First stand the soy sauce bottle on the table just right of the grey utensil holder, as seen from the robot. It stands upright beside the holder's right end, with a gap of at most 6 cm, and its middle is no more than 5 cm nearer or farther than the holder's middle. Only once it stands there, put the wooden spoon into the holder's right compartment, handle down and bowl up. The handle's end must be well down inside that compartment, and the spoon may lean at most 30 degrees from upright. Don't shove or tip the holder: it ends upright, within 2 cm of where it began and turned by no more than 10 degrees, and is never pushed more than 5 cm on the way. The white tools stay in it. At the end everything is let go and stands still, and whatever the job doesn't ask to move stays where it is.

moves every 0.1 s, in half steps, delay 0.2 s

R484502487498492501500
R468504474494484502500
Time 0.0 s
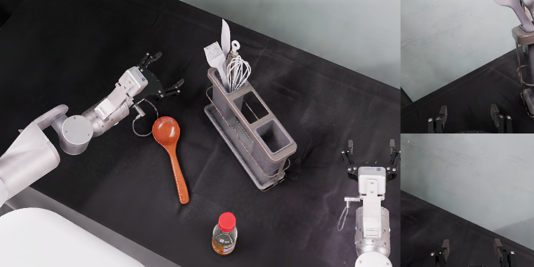C564 R584723354516507598595470487070e558700212 L483732404570514570564533430071e384701302

R451506455491476504500
R439508445490470506500
R424510430488462507500
R412510422485456506500
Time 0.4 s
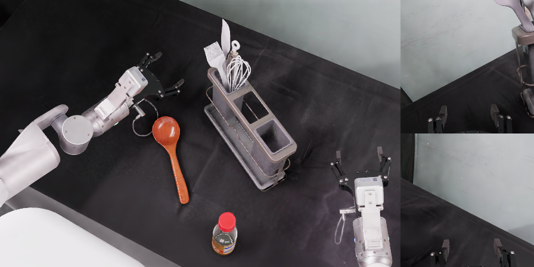C564 R576724348501512599596473502070e560697206 L483732404570514570564533430071e384701302

R409510416485456506500
R409508414483456507500
R408508412483456507500
R408506412483456507500
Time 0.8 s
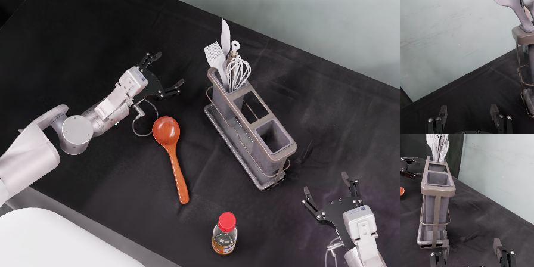C564 R557725332469521593592480535070e566688195 L483732404570514570564533430071e384701302

R410508412484458509500
R412506413484458509500
R423506423485464506500
R436504438489470505500
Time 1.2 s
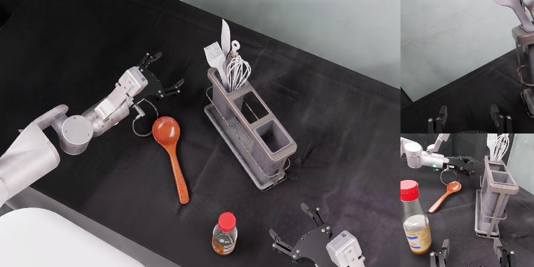C564 R538726314440528575576491564070e571679190 L483732404570514570564533430071e384701302

R450504451491478504500
R464502465493484503500
R481500480496490502500
R493500494
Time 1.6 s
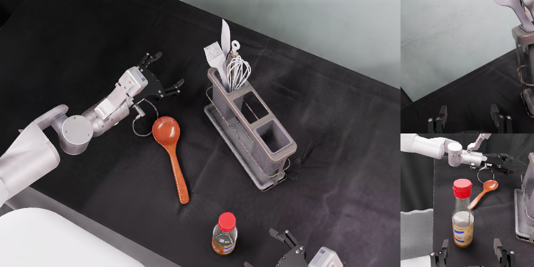C564 R525727302426531560562499578070e573675189 L483732404570514570564533430071e384701302

hold
hold
R487504510
R476508521
R461512531
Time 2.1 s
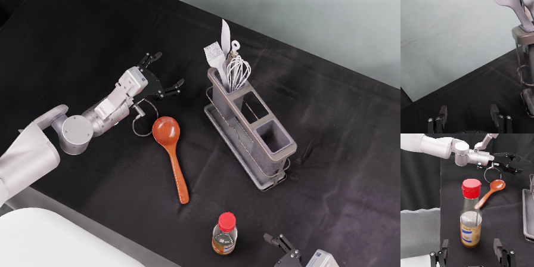C564 R523727301424531557560500580070e572676190 L483732404570514570564533430071e384701302

R453518539
R453518539
R456514535
R468512526
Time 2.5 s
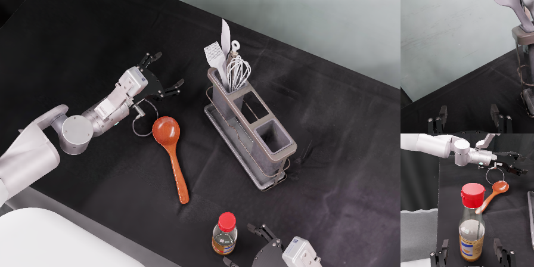C564 R515731307424532557560500580070e570683194 L483732404570514570564533430071e384701302

R476510521
R489506511500502500460
R497502503500502500460
R497502499498500501470
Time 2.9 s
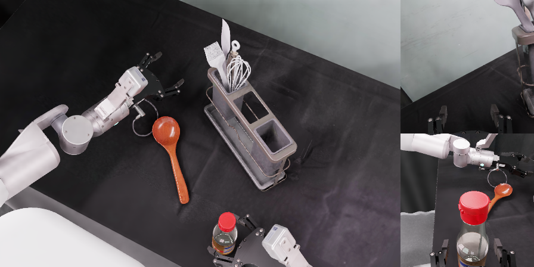C564 R509733312424531557560500580065e567689198 L483732404570514570564533430071e384701302

R500502500498500501483
R500502500500500500483
R500502500500500500483
hold
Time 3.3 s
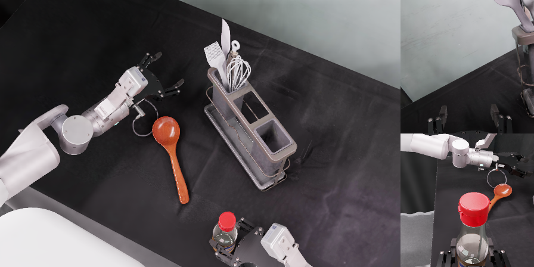C564 R509733312424531557560500580046e566689198 L483732404570514570564533430071e384701302

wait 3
R502484499
R502466499
R509458507503500501490
R516460513
R537470522503502503490
R551478529505504502490
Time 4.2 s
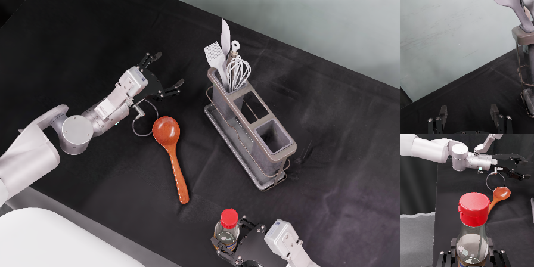C564 R510728313424531557561502580046e568687198 L483732404570514570564533430071e384701302

R571490540504508498490
R580492547502508499490
R594494556502510499490
R601494562502512499490
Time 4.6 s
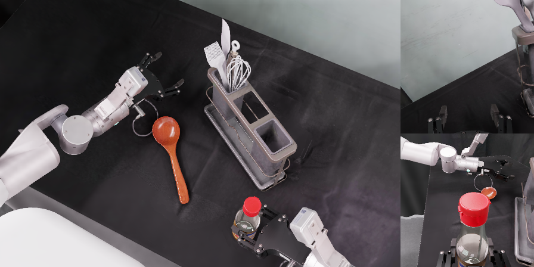C564 R521726318426530560563502578046e569687201 L483732404570514570564533430071e384701302

R596494566504512498490
R589494569504512498490
R572494566502510499490
R558492558502508499490
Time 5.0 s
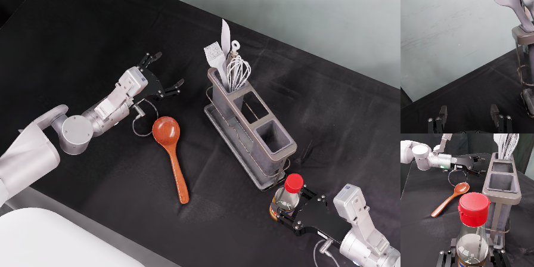C564 R541727330431531565569501573046e570689210 L483732404570514570564533430071e384701302

R542492545502506499490
R531492535502506499490
R515492520
R504492509
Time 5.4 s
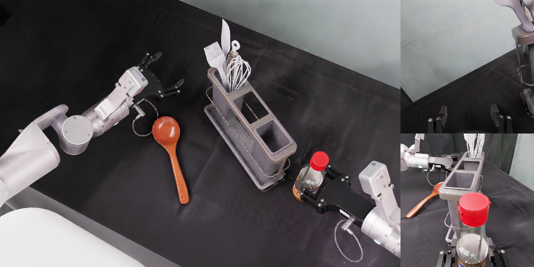C564 R552728340435531569573501569046e570690220 L483732404570514570564533430071e384701302

R500494504
R499494503
R499492503
R499492503
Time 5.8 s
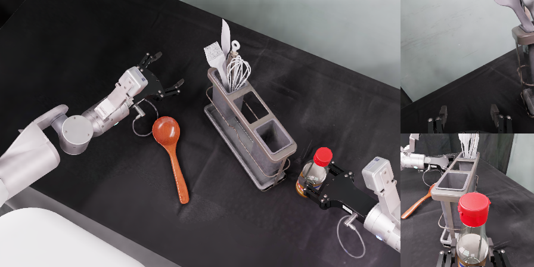C564 R553727341435531569573501568046e570690221 L483732404570514570564533430071e384701302

R499492503
R501494502
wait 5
R501512502
R503522501
R500532500
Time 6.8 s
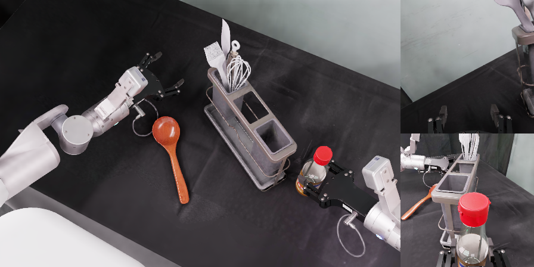C564 R553727342435531570573500568046e570690222 L483732404570514570564533430071e384701302

R498530501
R498524501
R498516501
R497510499500498500520
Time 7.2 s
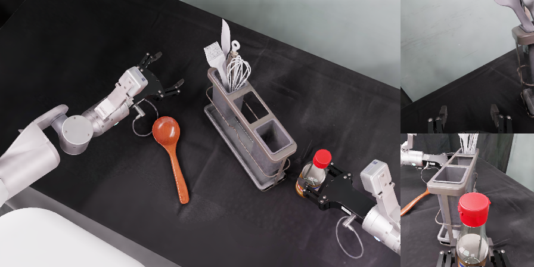C564 R554731342435531570573500568046e569691223 L483732404570514570564533430071e384701302

R497506499500498500520
R497506499497500499515
R497508499
R498508496
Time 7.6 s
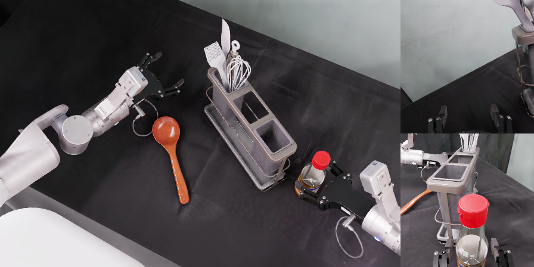C564 R554732342435530570573500568063e568691224 L483732404570514570564533430071e384701302

R498506496
R499504498
R499504498
hold
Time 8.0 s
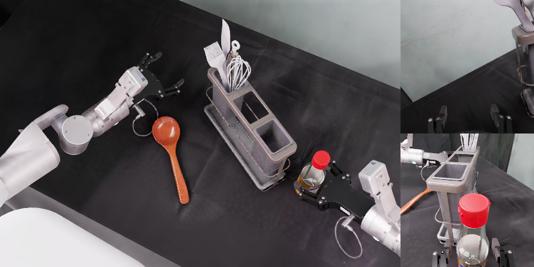C564 R553733342435531569573500568064e568691224 L483732404570514570564533430071e384701302

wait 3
R514494486
R525488472498502501500
R533484460488512496500
R532484450478518494500
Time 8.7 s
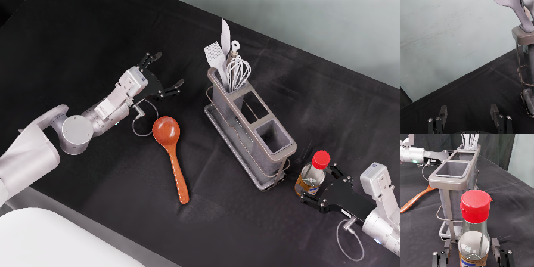C564 R555732340435532569573501568064e569690221 L483732404570514570564533430071e384701302

R508490445474518494500
R488498444469518493500
R454504445467516492496
R436508449466514490500
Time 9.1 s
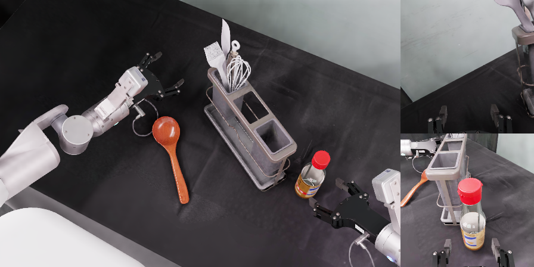C564 R560731332445544571581508558064e573685210 L483732404570514570564533430071e384701302

R410508465470510491490
R400506483473510492492
R382502507474506495489
R374500526476504495493
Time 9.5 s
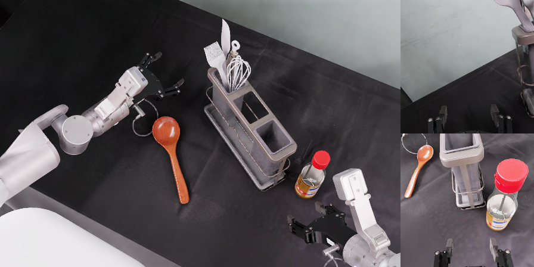C564 R547734321460568562589515542057e573682203 L483732404570514570564533430071e384701302

R374490547480504493490
R376486555481502495493
R381484568481502495492e512470655
R397496575475504486495e507444681
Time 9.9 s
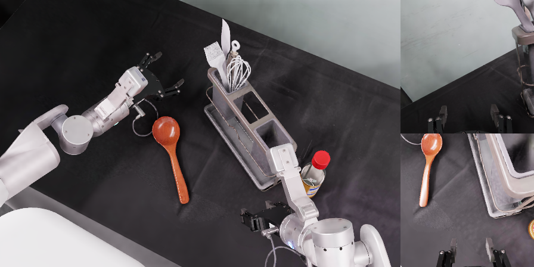C564 R527736325467580550592516535047e565694215 L483732404570514570564533430071e384701302

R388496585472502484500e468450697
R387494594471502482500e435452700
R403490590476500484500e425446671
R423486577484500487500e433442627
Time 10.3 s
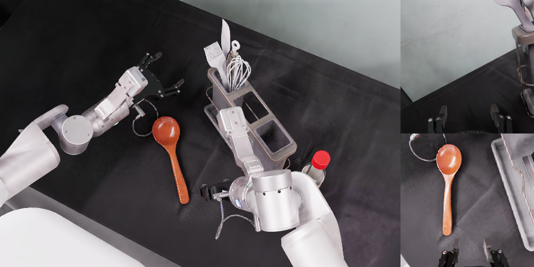C564 R504735338471588537594519529039e563689245 L483732404570514570564533430071e384701302

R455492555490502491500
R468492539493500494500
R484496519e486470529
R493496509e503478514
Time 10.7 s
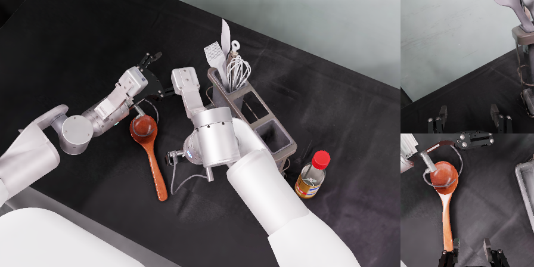C564 R490734351478594527595515527039e551680269 L483732404570514570564533430071e384701302

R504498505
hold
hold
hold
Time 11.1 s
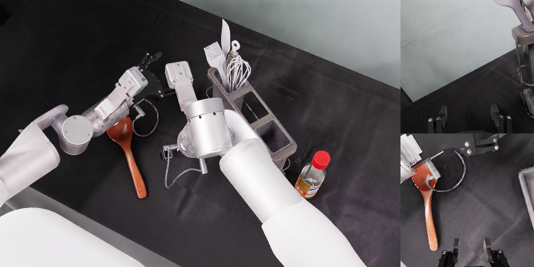C564 R488733353479594526595514527039e549676273 L483732404570514570564533430071e384701302

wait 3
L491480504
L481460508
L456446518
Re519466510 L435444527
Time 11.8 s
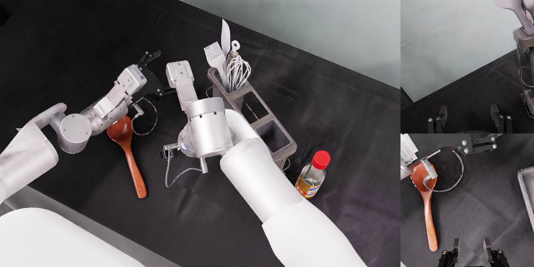C564 R488733353479594526595514526039e549676273 L482731404570514570564533430071e383700302

R483500501504500500500e516460513 L411452536
R476496504507496497500 L399460539
R438500495508492503500 L397474538
R419498498511492506500 L401484538
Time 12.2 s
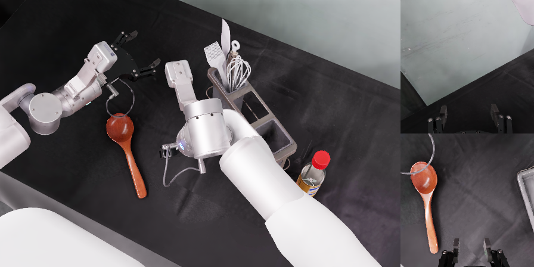C564 R488733354479594527596514526039e551672274 L470720409570514570564532430071e374695303

R412504495509490507500e480484519 L420496531
R416506495511490506500e479478522 L437498526
R439504499510492503500 L466502512
R450506494505494502500 L487500505
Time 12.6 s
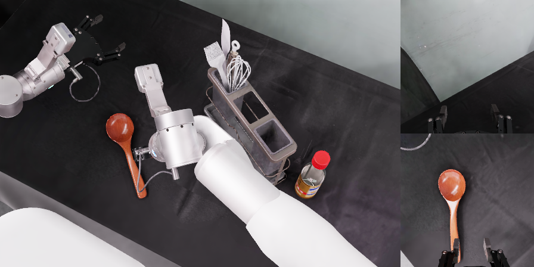C564 R472733354474591534594514532039e546672277 L450715417570513570563533430071e366688303

R470506495
R487506495
R497504497
R497504497
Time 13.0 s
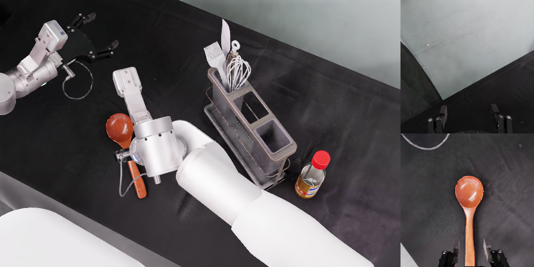C564 R465733354473589536592514536039e543671279 L448715418570514570564533430071e365687304

R497504497
hold
hold
hold
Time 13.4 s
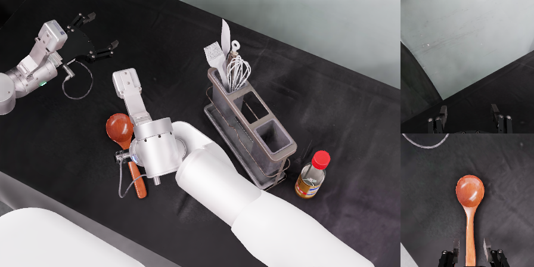C564 R465734354473589536592514536039e543671279 L448715418570514570564533430071e365687304

hold
R494514507
R491526515
R488542518500502500488
R484550519500504500488
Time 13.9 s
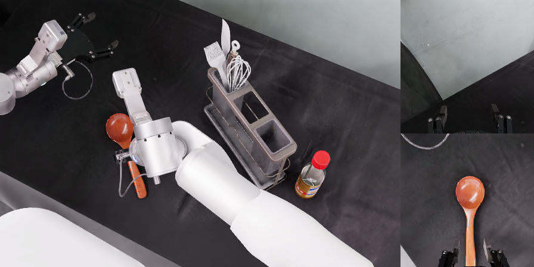C564 R464735355472589536592514536039e542672279 L448715418570514570564533430071e365687304

R485548515498502501492
R486542514
R492532512
R492524506
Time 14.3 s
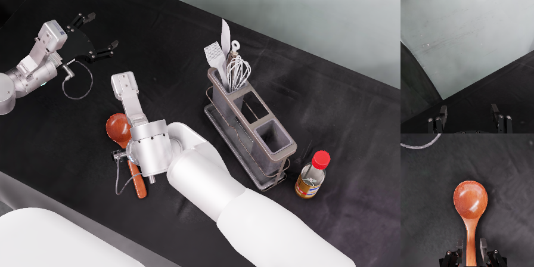C564 R461744359472589537593515535028e536673280 L448715418570514570564533430071e365687304

R494512502499500498472
R497504499500500500472
R497502499500500500484
R499502498500500500485
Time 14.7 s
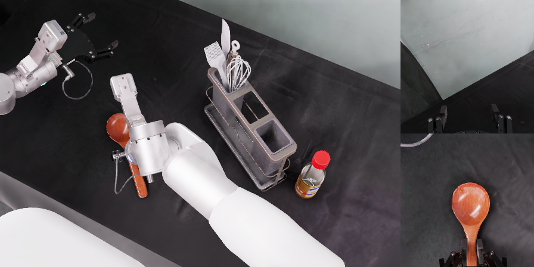C564 R460748360473589537593514534016e533674281 L448715418570514570564533430071e365687304

R499502498500500500485
R499500498500500500485
hold
hold
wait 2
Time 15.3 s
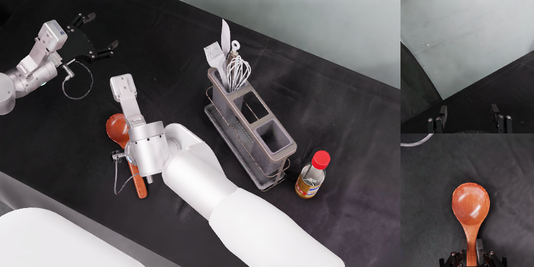C564 R460748360473589537593514534015e534674280 L448715418570514570564533430071e365687304

R506484493504500500490
R513468488509502501490
R517458489519506505490
R519454488527508508490
R534442488533512508490
R546426492539514506490
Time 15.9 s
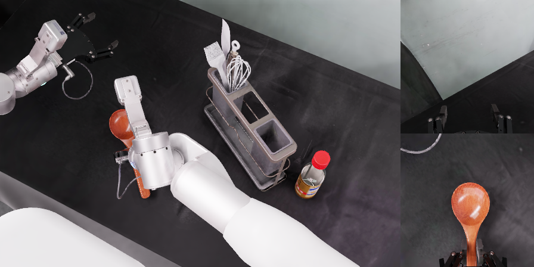C564 R464741358473584547594512532015e542675277 L448715418570514570564533430071e365687304

R560416493538516504490
R569410494538516504490
R572408496536516503490e557504444
R574410496533516502490e549504445
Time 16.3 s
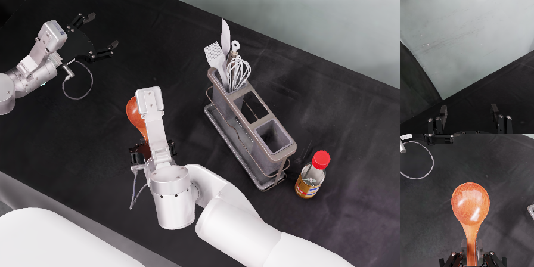C564 R475726358477566572597507524015e556678267 L448715418570514570564533430071e365687304

R574410496534516503490
R576410497535516501490
R581412497537518500490
R581414497538518502490
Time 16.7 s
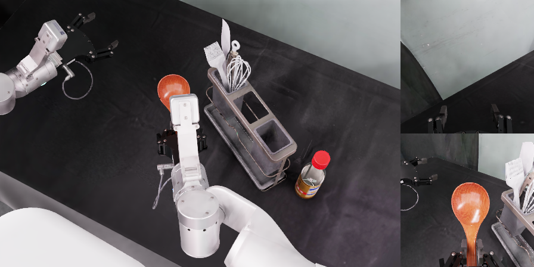C564 R491706357487545588599503513015e567677256 L448715418570514570564533430071e365687304

R586422495537518500490
R594426496539520499490
R596442497539520499490e519506447
R599454498538518497490e514510449
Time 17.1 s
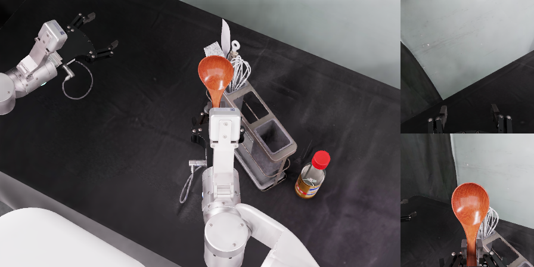C564 R506690357497521598600502502015e573675247 L448715418570514570564533430071e365687304

R591476501531516496490
R581488503528516495490
R560496504523512497490
R546506503514508498490
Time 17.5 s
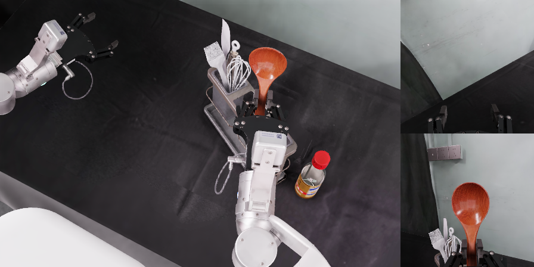C564 R527678357512489599599501488015e577676237 L448715418570514570564533430071e365687304

R524506501506504498490
R509506501
hold
hold
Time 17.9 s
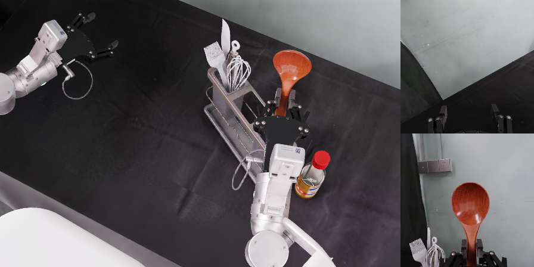C564 R535678357516480597599502484015e577677235 L448715418570514570564533430071e365687304

hold
R500514500504500500490
R499526498508500499490
R498550494
R497560493503500501490
R496568491
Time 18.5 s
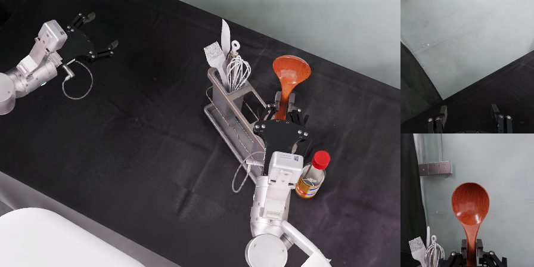C564 R535682357516477596599501484015e575679235 L448715418570514570564533430071e365687304

R496574491
R499564492
R498554494
R498538496
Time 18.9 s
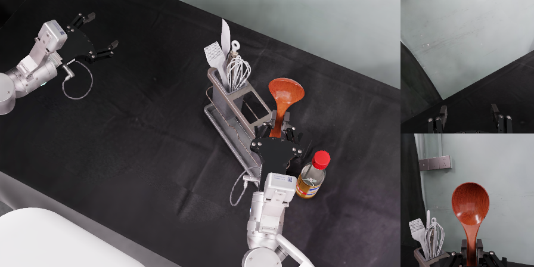C564 R535695355516476596599502484015e572684234 L448715418570514570564533430071e365687304

R497528497e487518495
R497514499502500499514e490514496
R500506500501500502506
R501500502501500502514
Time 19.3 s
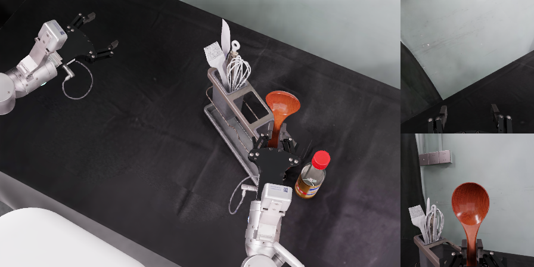C564 R535702354516476596599502484016e570687234 L448715418570514570564533430071e365687304

R498498501500500500509
R498498501500500500517
R498496501500500500513
R498498501500500500529
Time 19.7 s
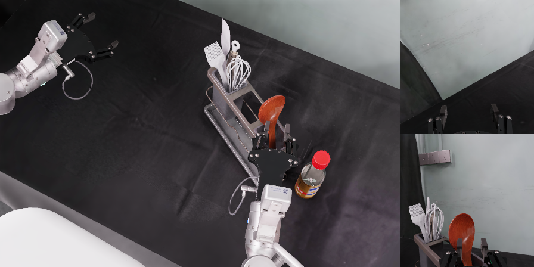C564 R535703354516476596599502484032e570688233 L448715418570514570564533430071e365687304

R500498500500500500523
R501498502500500500514
hold
hold
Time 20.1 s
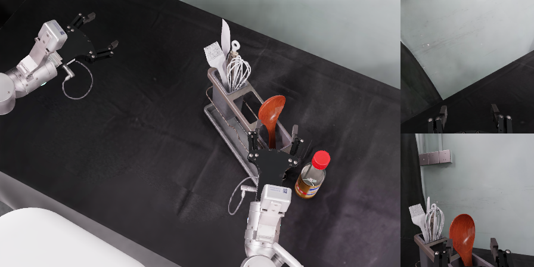C564 R534703354516476596599502484061e570688233 L448715418570514570564533430071e365687304

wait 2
R496502480
R493504457
R489510435500500500506
R486508424500500500506
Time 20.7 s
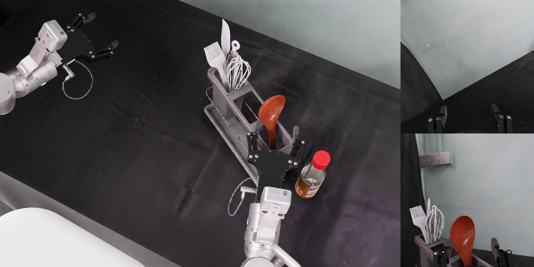C564 R534702353516475596599502484062e570687233 L448715418570514570564533430071e365687304

R488506434498500501506
R491504447
R495504472e500504468
R498506490e496506480
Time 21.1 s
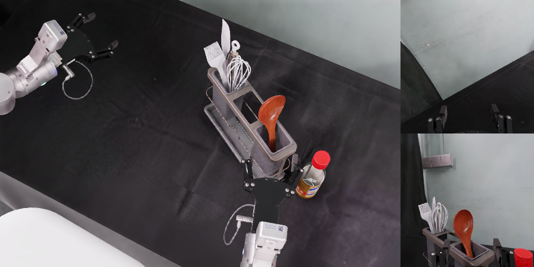C564 R532702338516475595599502484069e572687224 L448715418570514570564533430071e365687304

R503504497
hold
hold
hold
